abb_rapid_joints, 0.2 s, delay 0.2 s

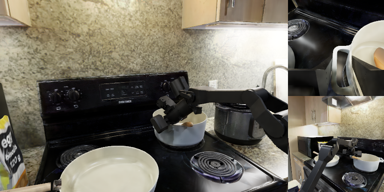R joints 1 133 121 -32 -15 -14, 618 60 97, 69 28 -67, 37 -93 0, 32. Camera 10 430 417, 87 -43 -26, -45 -89 -2
MoveAbsJ [1.4,132.6,120.6,-32.0,-15.1,-13.7], vmax, fine, tool0;
g_MoveTo 32.2;

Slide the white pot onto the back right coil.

MoveAbsJ [1.5,135.6,126.0,-34.3,-15.6,-14.2], vmax, fine, tool0;
g_MoveTo 0.0;
